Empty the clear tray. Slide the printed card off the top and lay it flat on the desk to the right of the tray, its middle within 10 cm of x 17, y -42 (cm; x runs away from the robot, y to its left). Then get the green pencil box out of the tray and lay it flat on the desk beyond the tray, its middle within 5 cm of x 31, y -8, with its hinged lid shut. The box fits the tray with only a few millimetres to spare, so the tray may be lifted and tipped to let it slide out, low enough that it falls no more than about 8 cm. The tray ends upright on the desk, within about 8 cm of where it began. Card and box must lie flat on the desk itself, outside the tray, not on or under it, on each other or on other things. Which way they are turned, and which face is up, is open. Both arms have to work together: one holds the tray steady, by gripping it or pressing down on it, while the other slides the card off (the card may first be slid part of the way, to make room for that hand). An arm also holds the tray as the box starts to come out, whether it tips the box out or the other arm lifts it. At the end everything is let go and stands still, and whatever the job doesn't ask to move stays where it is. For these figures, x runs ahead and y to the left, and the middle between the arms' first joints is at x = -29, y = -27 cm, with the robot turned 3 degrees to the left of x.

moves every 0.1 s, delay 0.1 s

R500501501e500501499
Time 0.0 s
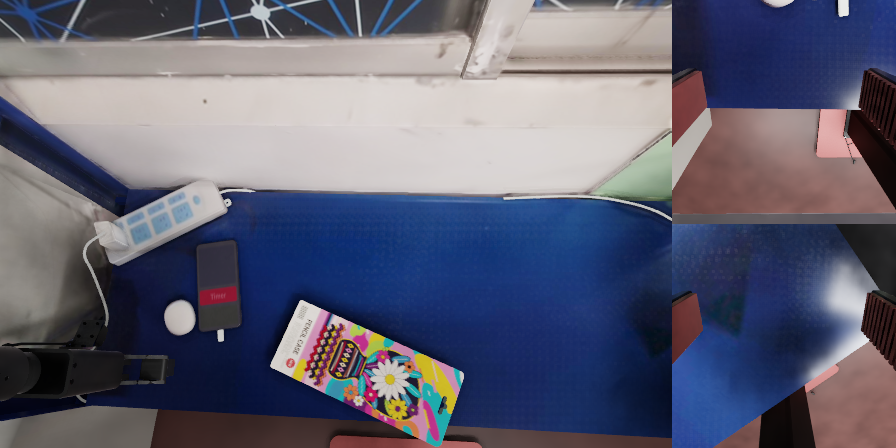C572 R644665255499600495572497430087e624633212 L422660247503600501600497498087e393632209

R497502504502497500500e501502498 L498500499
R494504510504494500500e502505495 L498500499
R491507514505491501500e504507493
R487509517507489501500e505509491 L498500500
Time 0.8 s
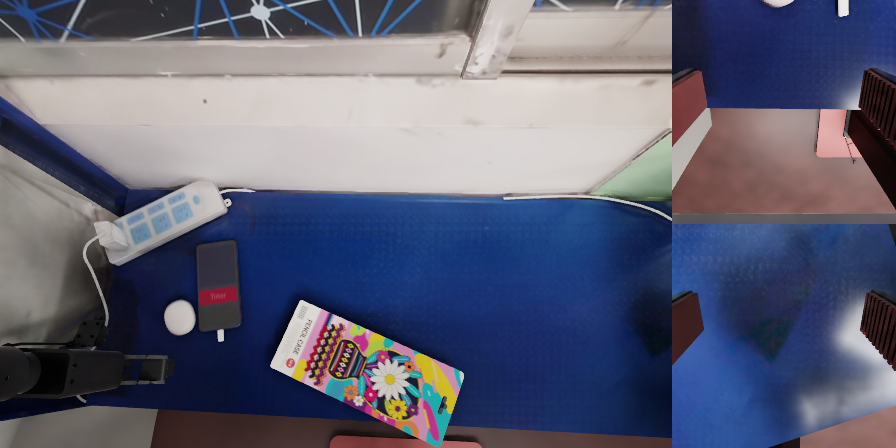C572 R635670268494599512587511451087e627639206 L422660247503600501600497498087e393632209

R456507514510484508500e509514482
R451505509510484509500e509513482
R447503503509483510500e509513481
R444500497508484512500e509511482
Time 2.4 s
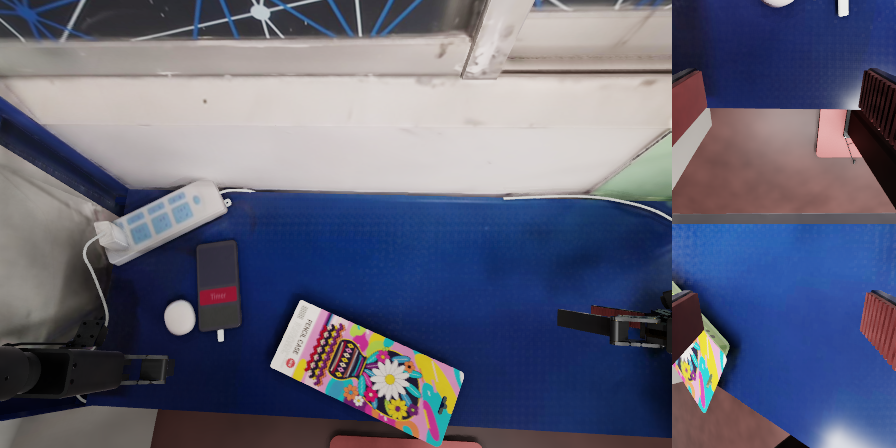C572 R576665266438574524578561512087e637651185 L422660247503600501600497498087e393632209

R499500498
R498501498
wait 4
R497502497500499500500e502501497
R489508490500497503500e508505487
R478516479500496508500e515510471
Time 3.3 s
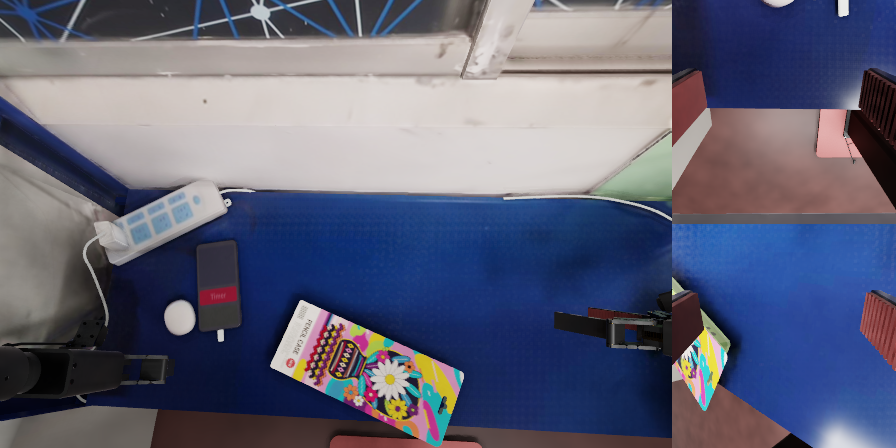C572 R575665265437574523577562513087e638652183 L422660247503600501600497498087e393632209

R470521467499495512500e521512457
R465521457497496515500e525511448
R464516451494498518500e527507441
R468511447491501520500e527502437
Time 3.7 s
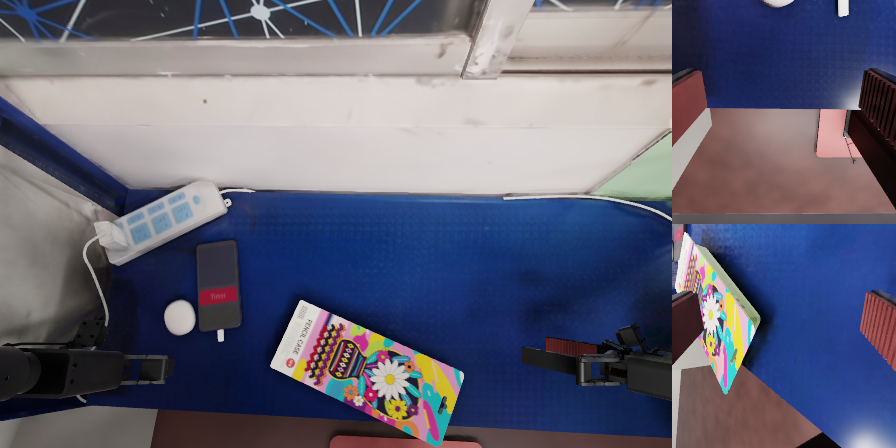C572 R561672252422560519563576517087e645656166 L422660247503600501600497498087e393632209

R475507451489505521500e527497435
R482502459488508519500e523493440
R490501469488509515500e519490449
R497502477490508511500e515490461
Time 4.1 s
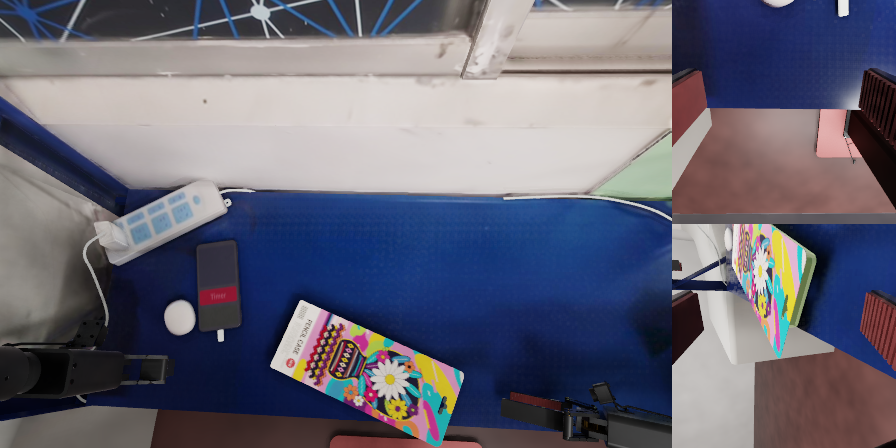C572 R550673234409538519539592502087e654655142 L422660247503600501600497498087e393632209

R500501486493505507500e509493475
R501501494497502503500e503497490
hold
hold
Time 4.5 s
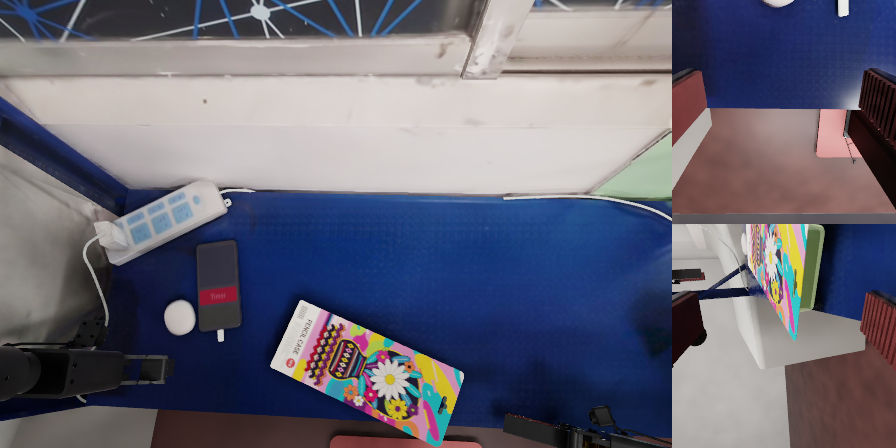C572 R549673229408531522530595493087e657652132 L422660247503600501600497498087e393632209

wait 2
L511504505501502499500e505501502
L539512516503508498500e517505505
L573521527506515498500e532508510
L597524531509519497500e543509511
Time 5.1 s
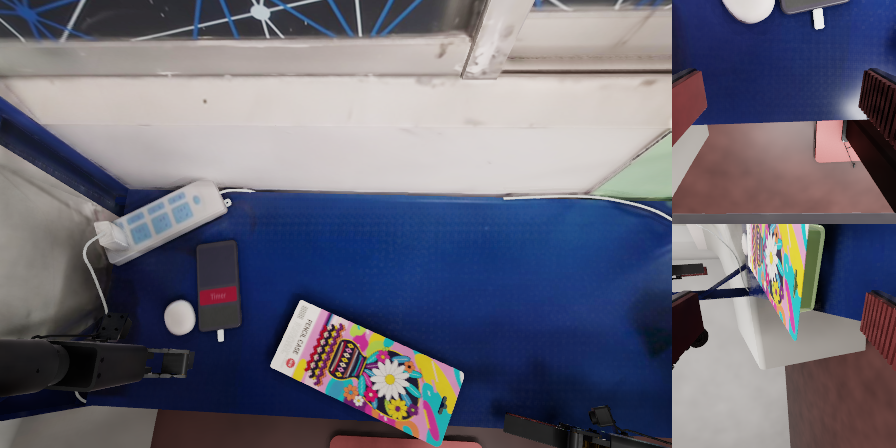C572 R549673229408531522530595493087e657652132 L433663252505600504599496490087e398633210

L605522526511521497500e546508510
L595515518510519497500e541506507
L564508509507513498500e527503504
L527503502503506499500e511502501
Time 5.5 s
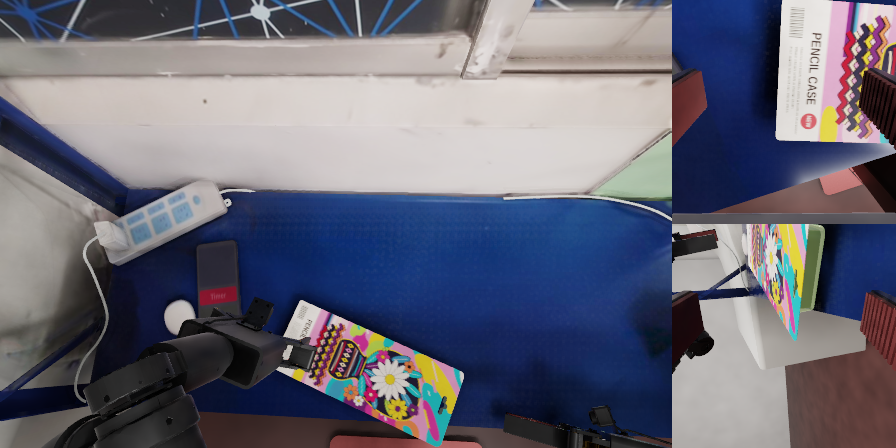C572 R549673229408531522530595493087e657652132 L473671260512598516593494463087e414636213

L505501500
hold
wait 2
R497505503500500500495 L501502499500500500495
R495509507500500500495 L501505499499500501495
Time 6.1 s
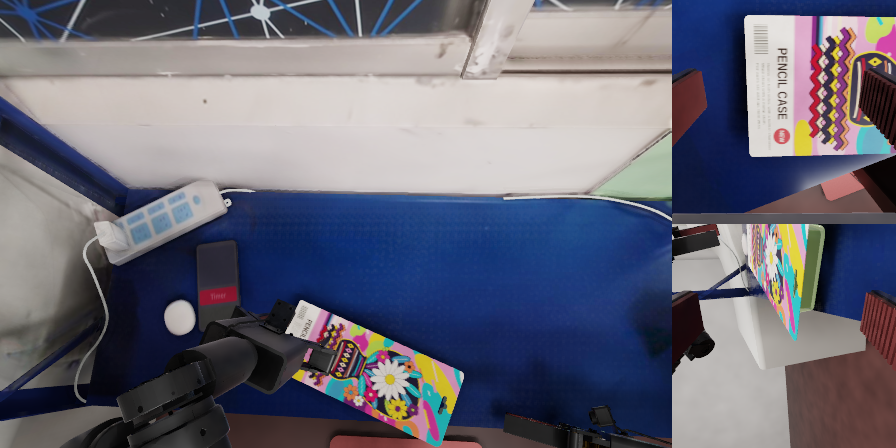C572 R549674229408531522530595493087e657652133 L477671260513598517591495460086e416637214

R494510508500500500490 L502506499499500502490
R494510508500500500490 L501506499499500502490
R496507505500500500490 L501504499499500501490
R495506505500500500490 L501505499499500501490
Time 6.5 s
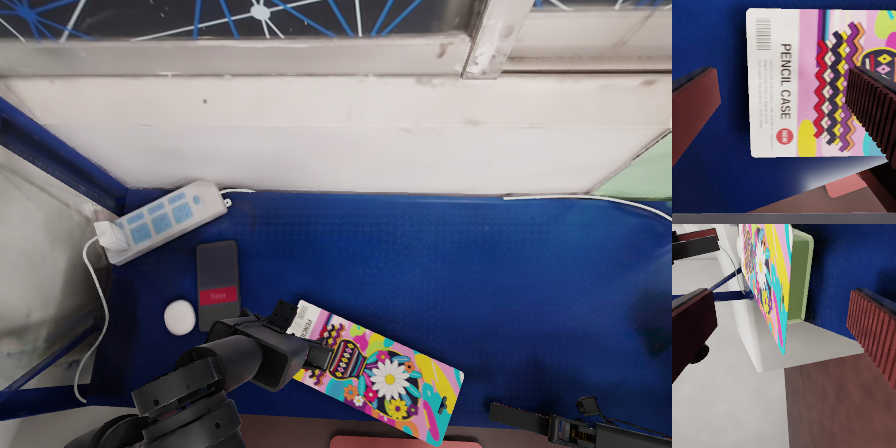C572 R547677232408531522530595493075e655653135 L477673260511598516592496460074e417637213

R494509507500500500490 L502506499499500501490
R493510508500500500490 L502507498499500501490
R493509507499500500490 L502506498499500502490
R490506506500500500490 L502507499499500502490
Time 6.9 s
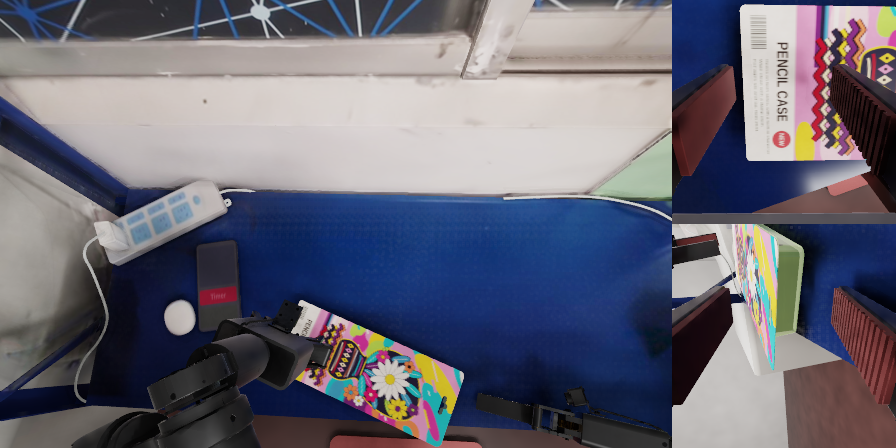C572 R545681235408531522530595493058e653654138 L477676259509599514592497460057e418637213

R488503505500500500490 L502508499499500502490
R487502504500500500490 L501508498499500502490
R491502503500500500490 L501505498499500501490
R490501502500500500490 L501504499500500500490
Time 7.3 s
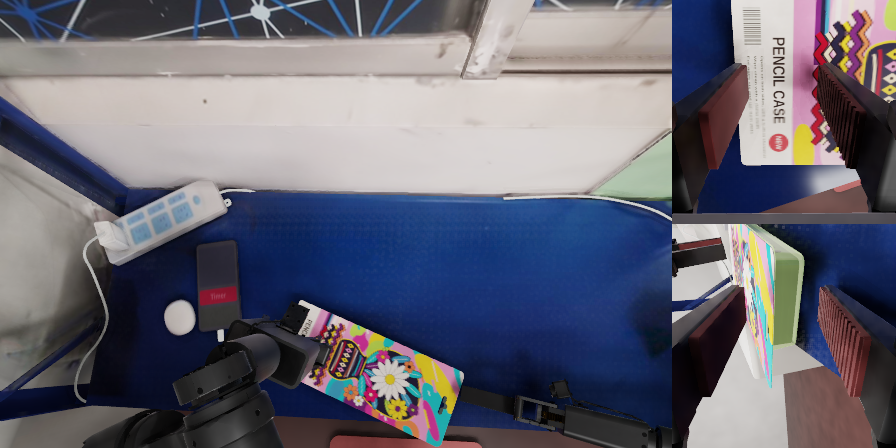C572 R541683237408531522530595493041e650655140 L478679259506599513591499459040e419637213

R488500503500500500493e500501507 L501504500500500500490
R486500503e500501508 L501504500500500500493
R489500502 L500503500
R489500502 L500503499e504503497
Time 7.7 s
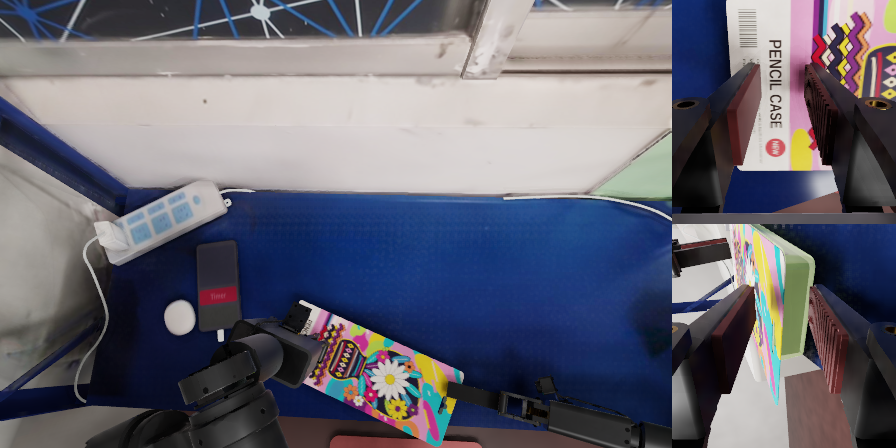C572 R536683239407531522530595493032e648655143 L478680259507599513591499460027e419637213

R488500502 L500503500e504503497
R486500502 L500504499
R489500502 L500503499
R495500501e506500506 L506501498
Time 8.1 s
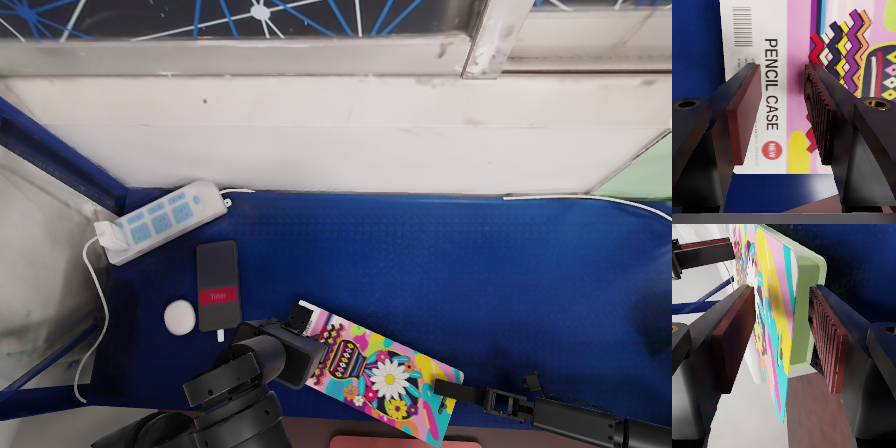C572 R531683240408531522530595493032e646656145 L479681259507599514591499460027e420638212

Re510499505 L511500496
L509500496
L510500496
L512501495
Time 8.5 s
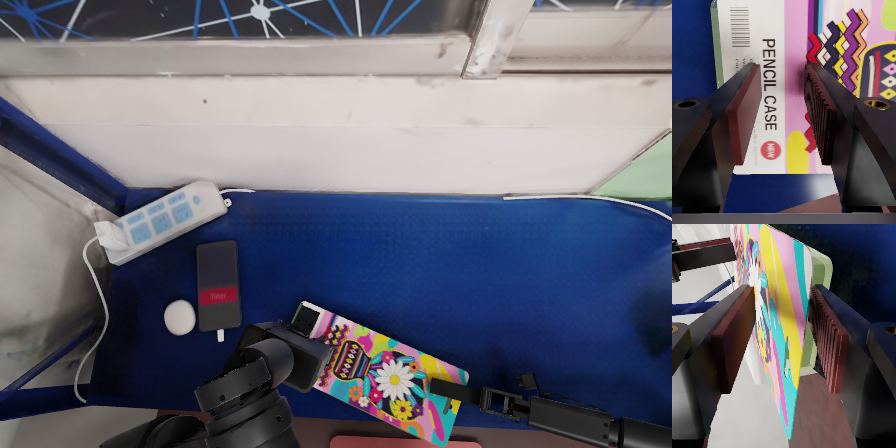C572 R530683240408531522530595493032e648656146 L481681258506599514591500460027e422639212

L510501496
L504500498
hold
R506500501 L499497500
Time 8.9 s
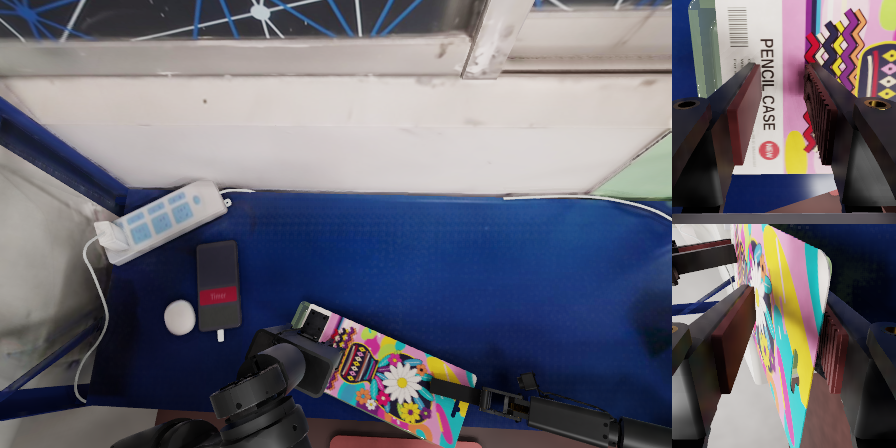C572 R530683240408531522530595493032e648656146 L484681257506599514591500460027e424639212

R512499503 L497493501
R514500504 L496490502
R509500503 L497493501
R508500502 L495495503
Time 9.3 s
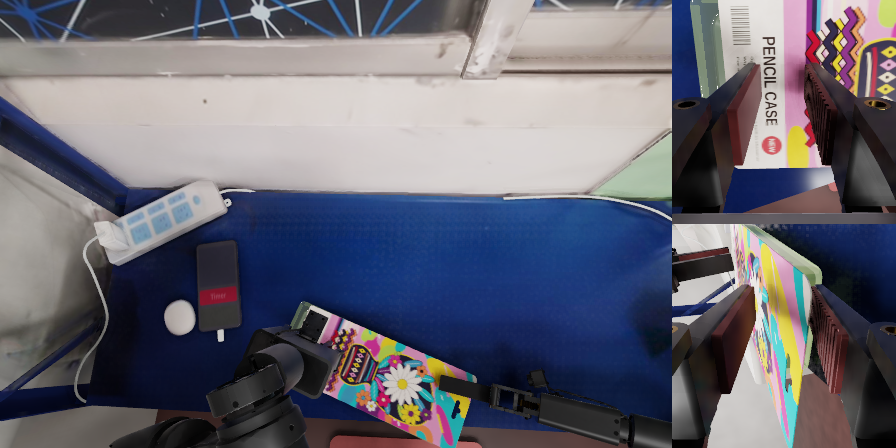C572 R534683241408531522530595492032e650655147 L484679256506599513591500459027e424638212

R509500502 L492496504
R509500502 L491496504
R507500502500500501500 L492496504
R507500502 L493496504
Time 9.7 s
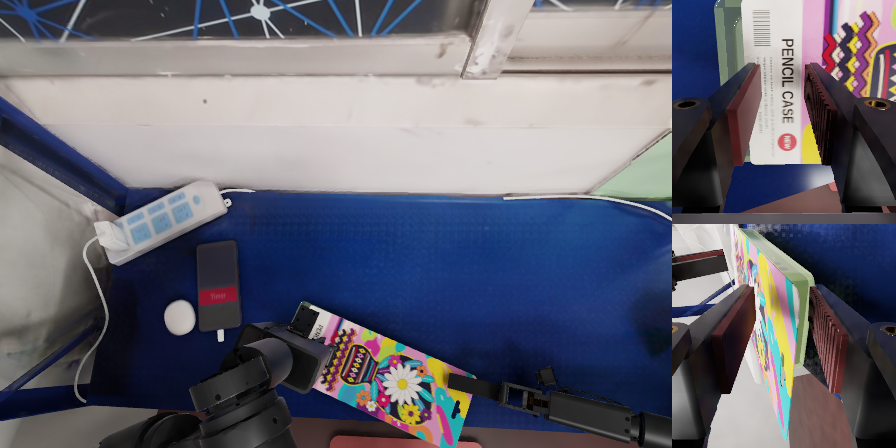C572 R537683242407530522530595493032e652655147 L481678258506599513592499460027e423637213

R506500501 L493497503
R506500501 L494497503
R505500501 L494498503
R504500501 L495498503
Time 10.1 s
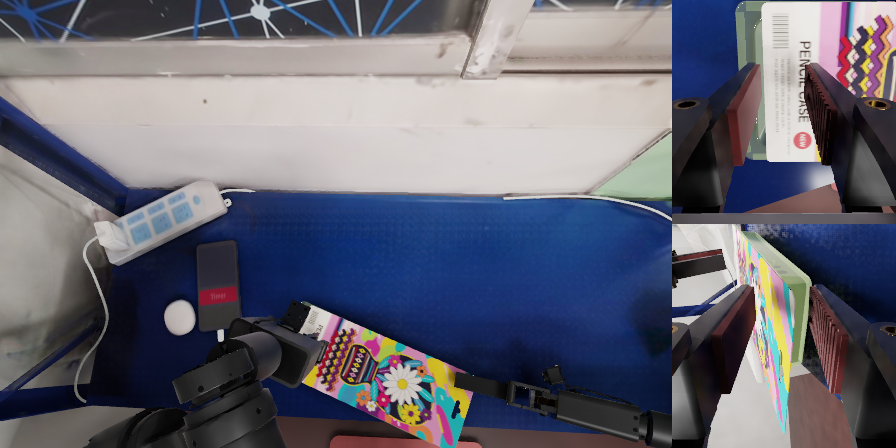C572 R539683242407530522529595493032e653655147 L478676259506599513592499460027e421637214

R504500501 L495498502
R504500501 L496499502
R503500501 L496499502
R502500501 L496499501
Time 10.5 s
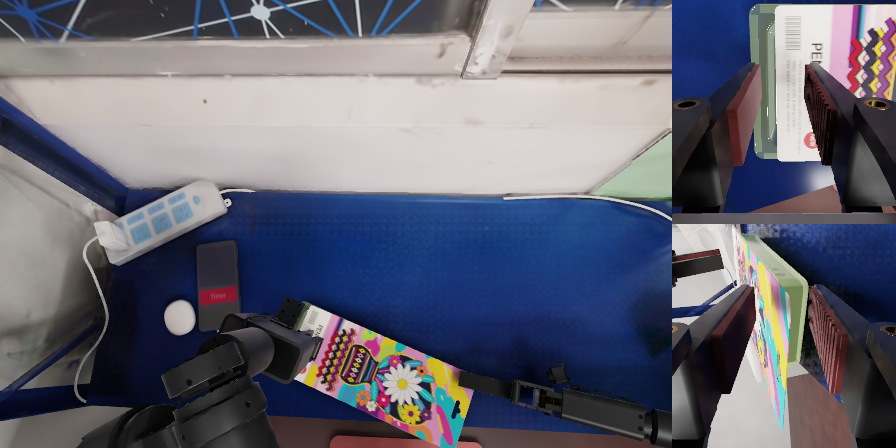C572 R541683242407530522529595493032e654655147 L476676260506599513592499460027e420636214

R502501501 L497499501
R503501500 L497499501
R503500500 L498499501
R502500501 L498499501
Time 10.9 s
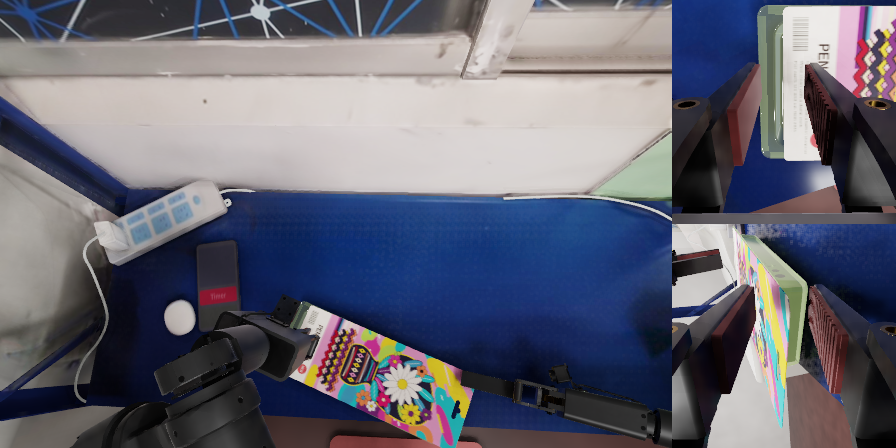C572 R542683243407530522529595493032e654655147 L475675261506599513592499460027e419636215

R502500501 L498499501
L498499501
R502500500 L498499501
L498499501e504502499
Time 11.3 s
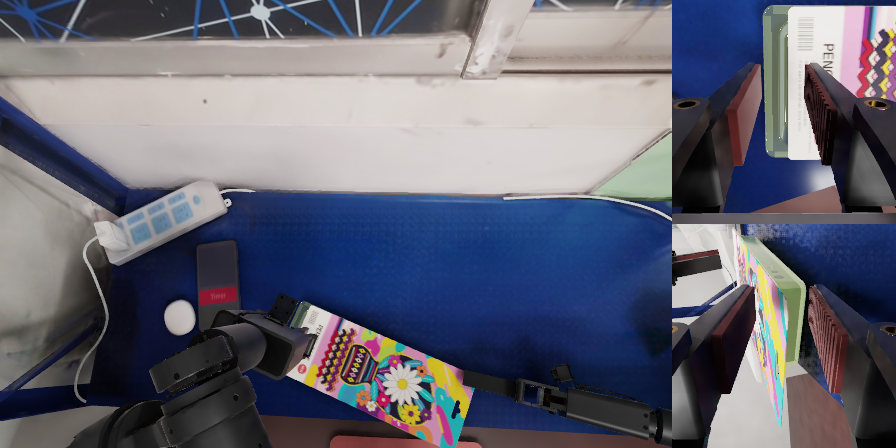C572 R542683243407530522529595493032e655655147 L474675261506599513592499460027e419636215

R502500501 L497499501e504502499
L498499501
R502500500 L498500501
Re506499500 L498500501
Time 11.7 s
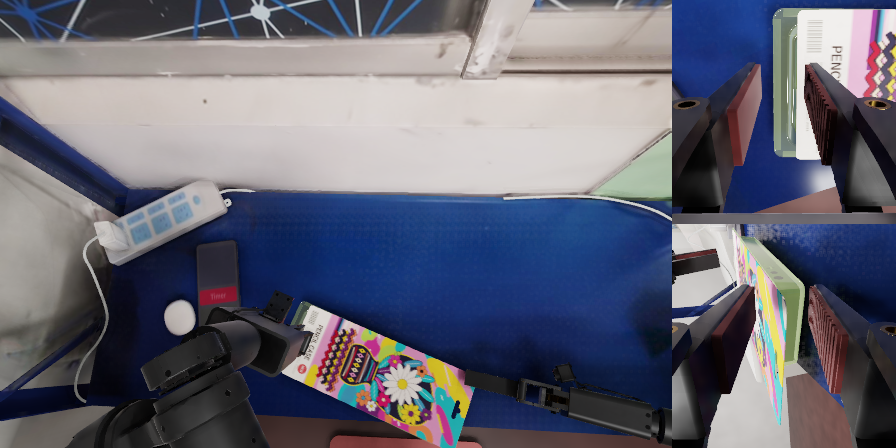C572 R543683243407530522529595493032e655655147 L473674262506599513592500460027e419636215

R501500500 L498499501
hold
hold
hold
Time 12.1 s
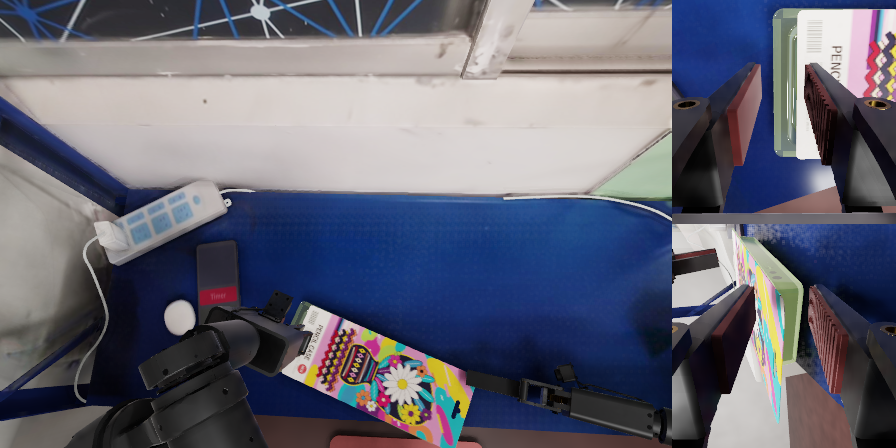C572 R544683243407530522529595493032e656655147 L473674262507599513592499460027e419636215

hold
R499500500501500502500
R498500500
R498494500500501504495
R499488500501500506495
R500491500500500504490
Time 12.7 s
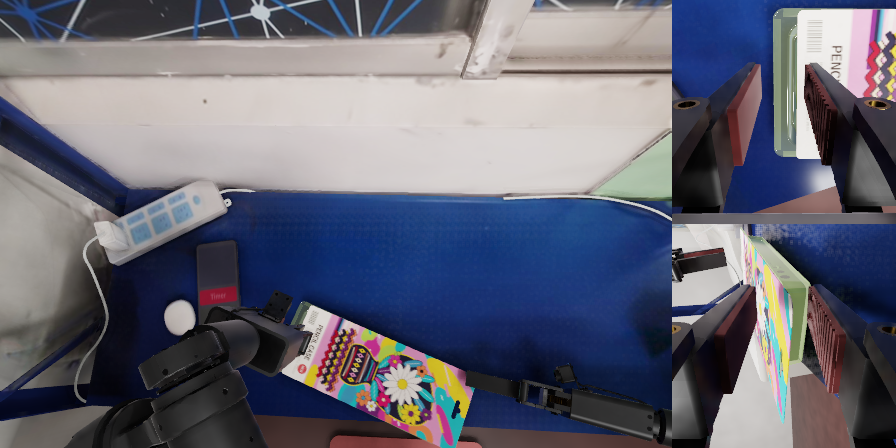C572 R543681243406526523525597494029e655655146 L473674262507599513592499460027e419636215

R500490501501500504490
R499486500502500506490
R499490500501500504500
R500491500501500504500
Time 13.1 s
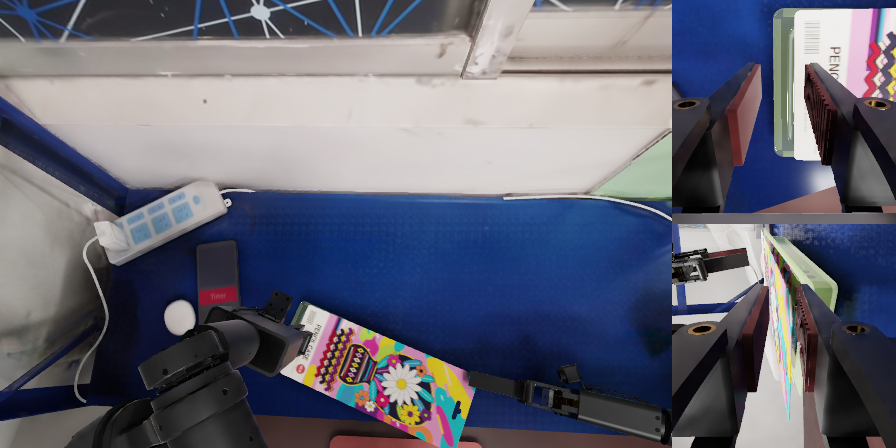C572 R543676243405520523519598496015e654655145 L473674262507599513592499460027e419636215

R500487501501500505500
R500490501500501504500
R500496501501500502495
R500499500501500501495
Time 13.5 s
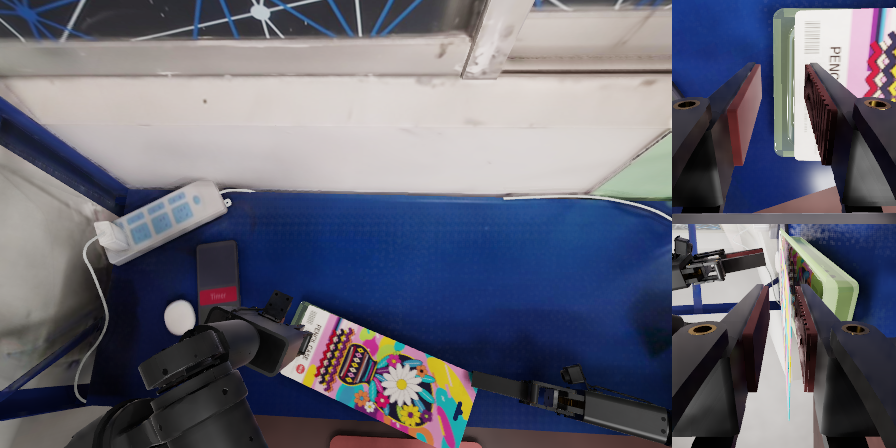C572 R543673243404515523514599496014e653655145 L473674262507599513592499460027e419636215

R500500500501500500493
R500500500500500500495
R500500500500500501495
hold
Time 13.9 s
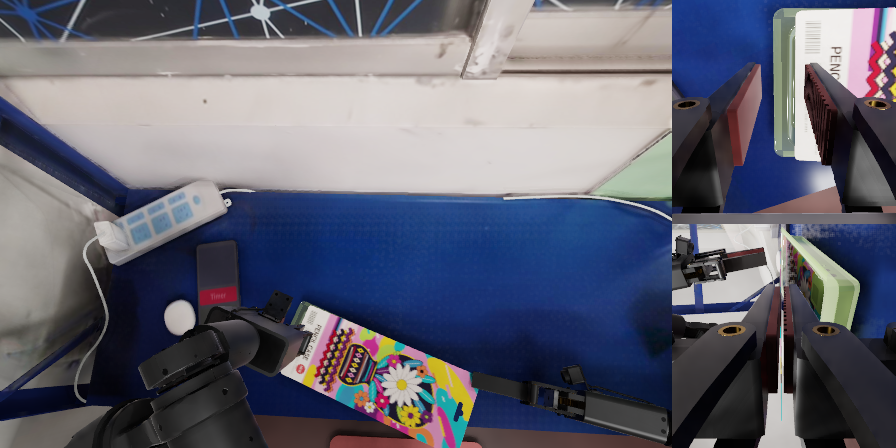C572 R543673243404514523514599496002e653655144 L473674262507599513592499460027e419636215

hold
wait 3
R505500499
R510500497
R511500496
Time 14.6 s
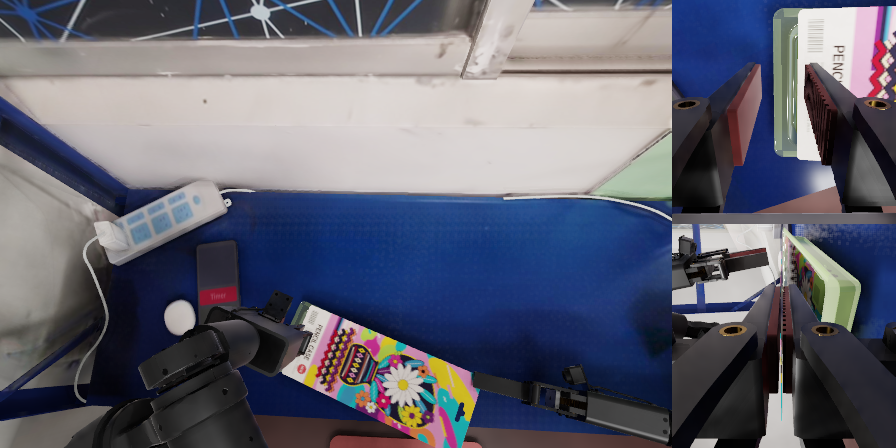C572 R544673242404513523513599496001e653655144 L473674262507599513592499460027e419636215

R510500496
R507500497
R503500499 L500504499499500501500
L500507499
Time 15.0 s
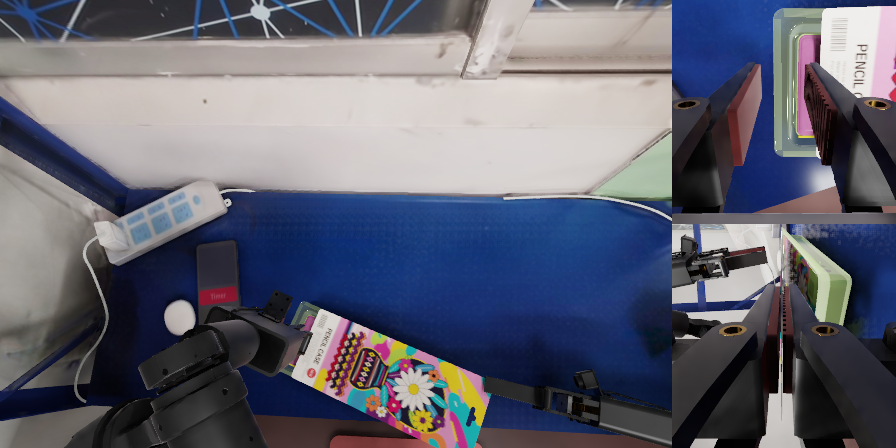C572 R547673241404513523513599496001e655654142 L473674262507599513592499460027e419636215

L500507500498500500500
L499507500
L499506500499500501500
L499505500
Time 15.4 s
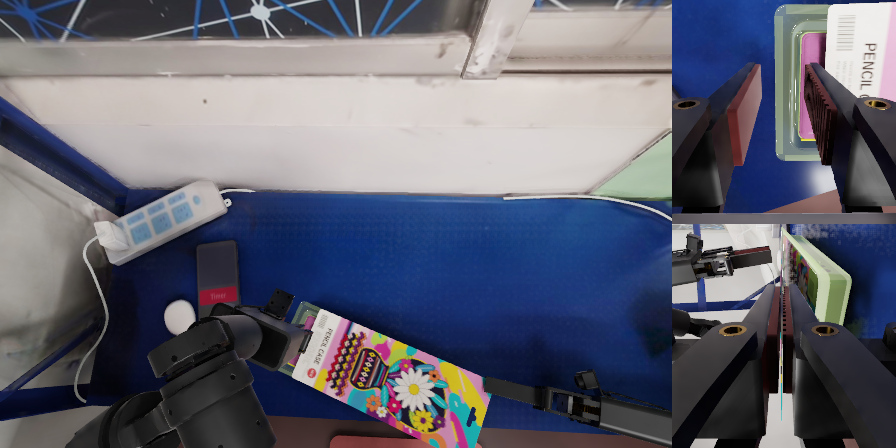C572 R547673241404513523513599496001e655654142 L473676262506599511592499460027e419636214

L500505500499500500500
L500505499
L500504499499500501500
L500503500
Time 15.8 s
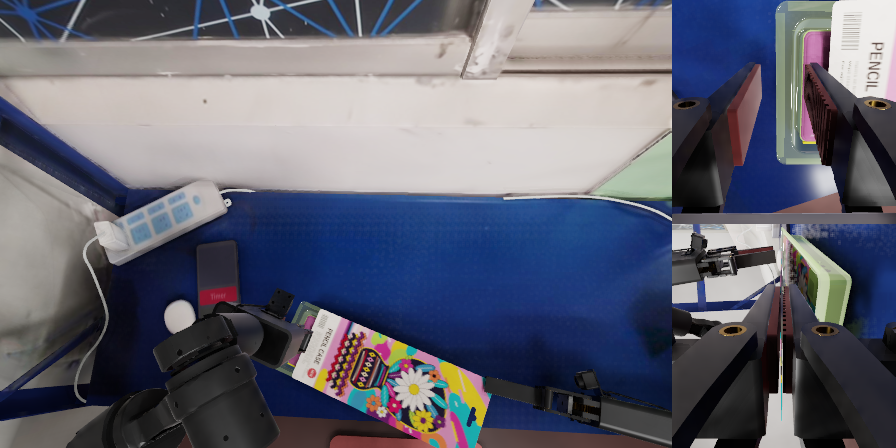C572 R547673241404513523513599496001e655654142 L472678262505599510592499460027e419637214

L500503500
L500503500499500500500
L500503500
L500502500
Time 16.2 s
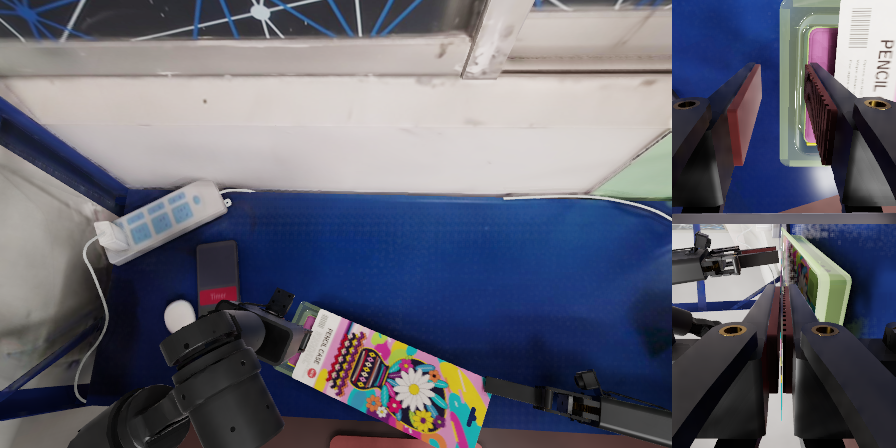C572 R547673241404513523513599496001e655654142 L472680262504600509592500460027e419637214

L500503500
L500503500499500500500
L500502500
L500502500
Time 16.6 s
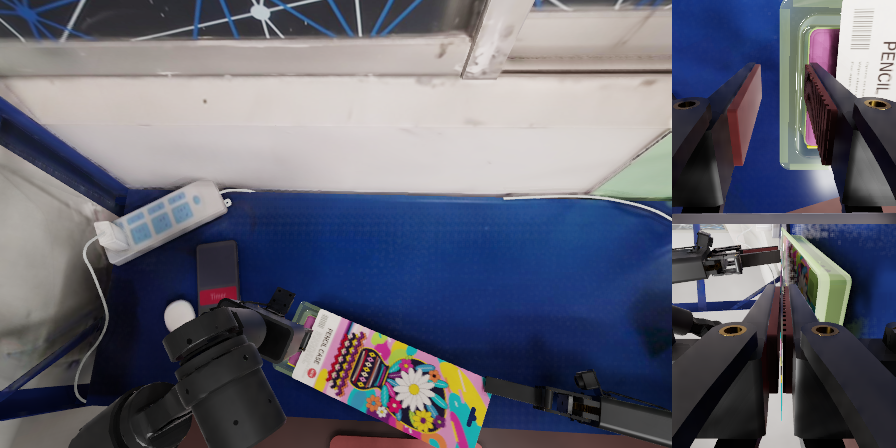C572 R547673241404513523513599496001e655654142 L472681262504600508592500460027e419637214

L499503500
L499503500499500501500
L500503499
hold
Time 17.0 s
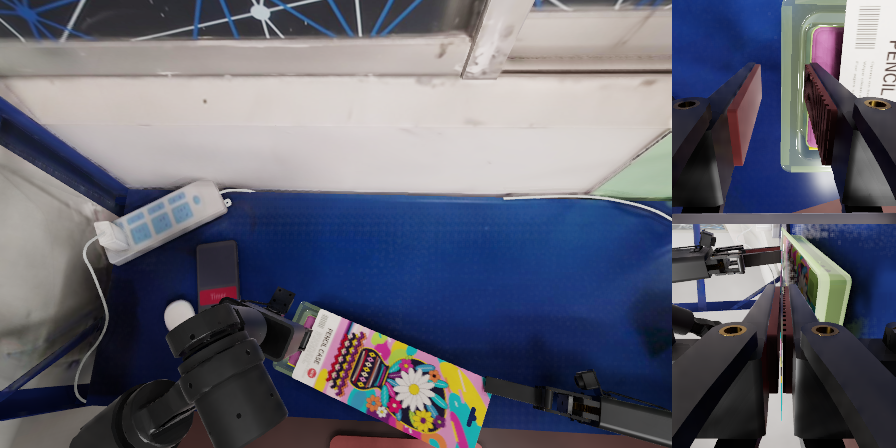C572 R547673241404513523513599496001e655654142 L471682262503600507592500460027e419637214

hold
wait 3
L500500500500500500495
L500500500500500500495
L500500500500500500490
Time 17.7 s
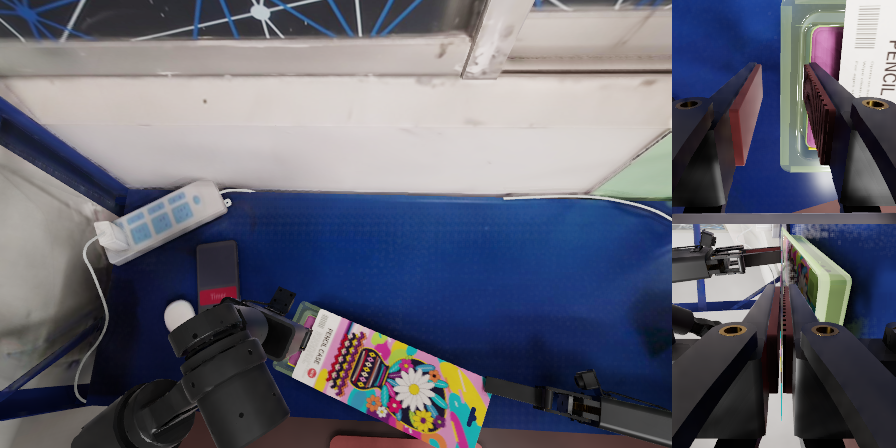C572 R547673241404513523513599496001e655654142 L472682262503600507592500460024e419637214

L500500501500500500490
L499500501500500500491
L500500500500500500493
L500500500500500500495
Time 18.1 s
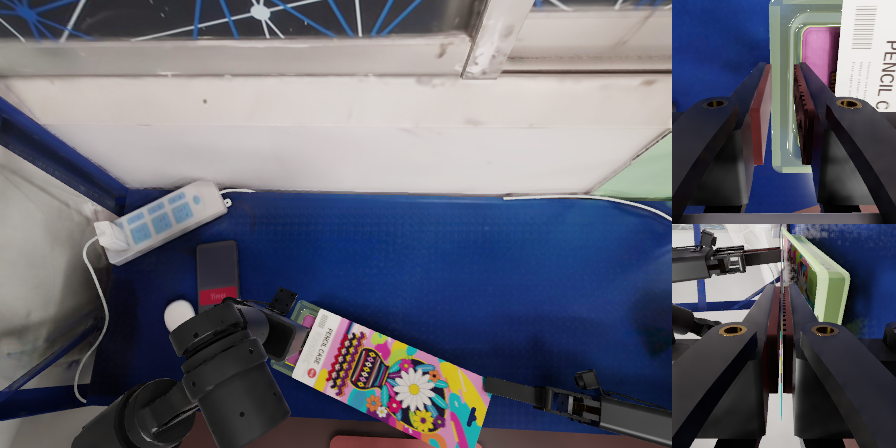C572 R547673241404513523513599496001e655654142 L472682262504600507592499460013e419637214

L500500500500500500494
L500500500500500500495
L500500500500500500495
L500500500500500500505
